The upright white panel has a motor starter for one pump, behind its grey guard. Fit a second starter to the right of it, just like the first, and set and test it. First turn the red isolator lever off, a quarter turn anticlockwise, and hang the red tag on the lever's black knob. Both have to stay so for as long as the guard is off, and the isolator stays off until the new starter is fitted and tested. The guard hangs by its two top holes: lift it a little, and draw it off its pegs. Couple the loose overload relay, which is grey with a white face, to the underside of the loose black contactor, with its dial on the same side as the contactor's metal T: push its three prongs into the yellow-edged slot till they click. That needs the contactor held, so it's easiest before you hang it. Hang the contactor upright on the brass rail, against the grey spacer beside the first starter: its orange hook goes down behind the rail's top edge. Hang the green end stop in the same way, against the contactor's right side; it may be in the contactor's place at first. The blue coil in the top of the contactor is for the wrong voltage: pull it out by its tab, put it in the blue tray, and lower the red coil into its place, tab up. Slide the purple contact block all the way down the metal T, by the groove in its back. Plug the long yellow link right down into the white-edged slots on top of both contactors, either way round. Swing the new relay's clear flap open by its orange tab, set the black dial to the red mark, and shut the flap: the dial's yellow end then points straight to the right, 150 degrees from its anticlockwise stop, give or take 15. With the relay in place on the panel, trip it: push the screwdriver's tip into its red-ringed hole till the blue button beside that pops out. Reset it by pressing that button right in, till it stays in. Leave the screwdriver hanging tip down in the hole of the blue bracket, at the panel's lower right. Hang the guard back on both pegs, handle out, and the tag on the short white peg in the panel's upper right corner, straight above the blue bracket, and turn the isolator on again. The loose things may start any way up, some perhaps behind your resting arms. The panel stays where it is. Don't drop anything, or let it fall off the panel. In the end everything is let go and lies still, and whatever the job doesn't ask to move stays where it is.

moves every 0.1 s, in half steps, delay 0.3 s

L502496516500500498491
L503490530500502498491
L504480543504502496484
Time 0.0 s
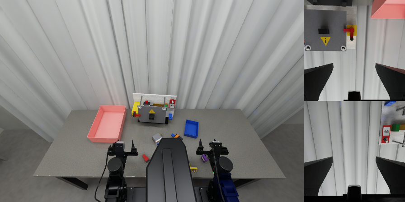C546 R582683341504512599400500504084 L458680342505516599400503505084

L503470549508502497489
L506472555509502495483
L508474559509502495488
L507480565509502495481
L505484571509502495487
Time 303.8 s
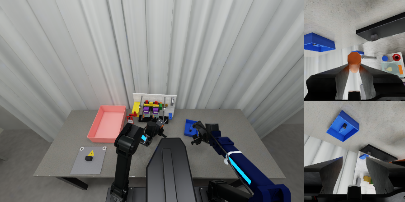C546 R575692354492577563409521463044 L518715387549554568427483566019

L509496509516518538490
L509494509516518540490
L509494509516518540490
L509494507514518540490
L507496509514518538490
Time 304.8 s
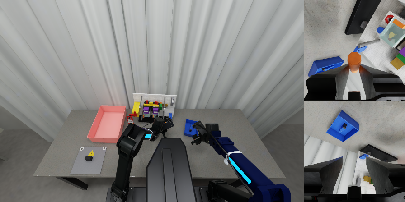C546 R575692354492577563409521463044 L524711392538560570475434570019

L507502509510520539490
L509500509510520539490
L509500509510522539490
L507500509508522539490
L507500509508522541490
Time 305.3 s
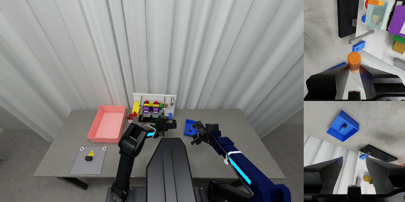C546 R575692354492577563409521463044 L527709394532563571505424565019

L507500511508522541490
L507502509508522539490
L507502509506522539490
L507500511506522539490
L509500511506522539490
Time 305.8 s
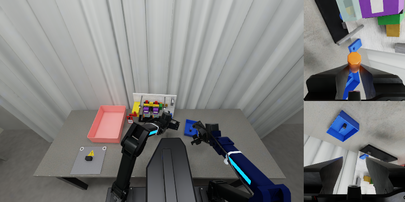C546 R575692354492577563409521463044 L529707397527565571538425554019

L507500511506522541490
L505500511506522541490
L505500511506524541490
L505502511504524541490
L505502511504524541490
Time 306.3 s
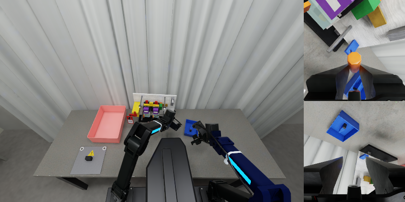C546 R575692354492577563409521463044 L532704401520566572570439537019

L505502511504522541490
L505500513504522541490
L505502511502524540490
L503502510502524540490
L503502512502524542490
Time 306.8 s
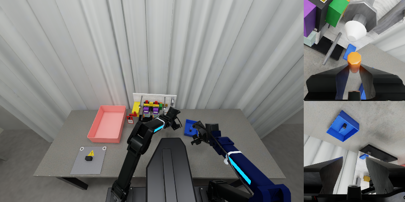C546 R575692354492577563409521463044 L535702405515567572590460518019

L503502512502524542490
L501502510500522540490
L499504510500520538490
L500512522499516530490
L499518530498512524490
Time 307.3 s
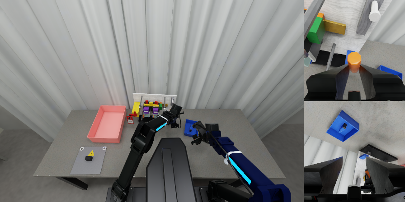C546 R575692354492577563409521463044 L538699409510568573599487498019

L496520520496506516490
L490520517495500510490
L492518519497498506490
L492520519
L490522515
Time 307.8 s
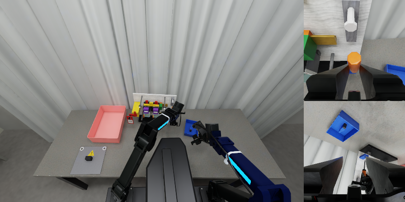C546 R575692354492577563409521463044 L540700414509568573600498490019

L493520513
L493522507
L494526503
L494528501
L494522501
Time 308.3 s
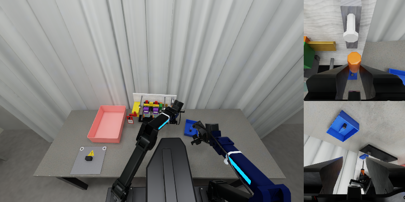C546 R575692354492577563409521463044 L540702418508568573600499491019

L494514501
L494512501
L494512499
L492512499
L492512499
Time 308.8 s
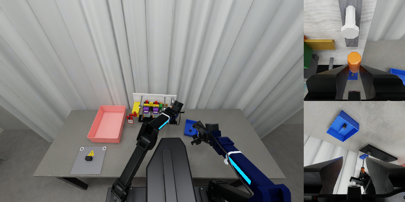C546 R575692354492577563409521463044 L540704418508568573600499491019

L494510499
L496508498
hold
hold
hold
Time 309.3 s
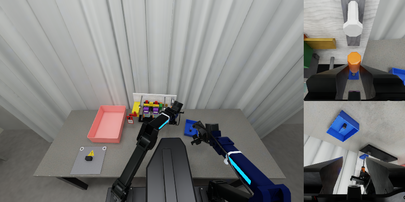C546 R575692354492577563409521463044 L539706418507569572600500491019

L500504500
L500508500
L500510500
L502512500
L502518502
L502524502
L502532502
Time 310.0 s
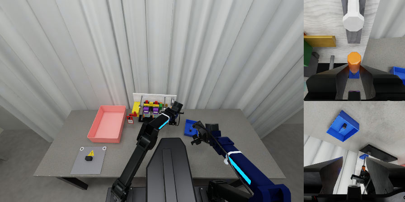C546 R575692354492577563409521463044 L539707418506569572600500491019

L502534502
L502534502
L502528502
L502522504
L502510504
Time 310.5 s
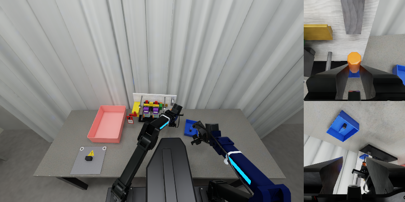C546 R575692354492577563409521463044 L539715418506569572600500491019

L500510502
L500512502
L500516502
L500516502
L500514502
